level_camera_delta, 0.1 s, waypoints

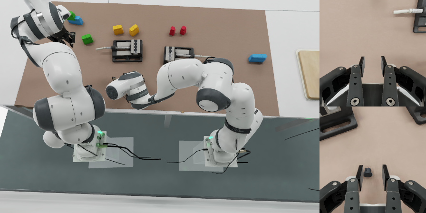R -120 1127 559, 27 73 62, 92 -2 -38, 34. L -478 933 642, 0 100 0, 100 0 4, 35. Camera 1177, 1 95 31, 100 -1 0

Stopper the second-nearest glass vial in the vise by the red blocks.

R491500504500500501501 L500500500500500500499
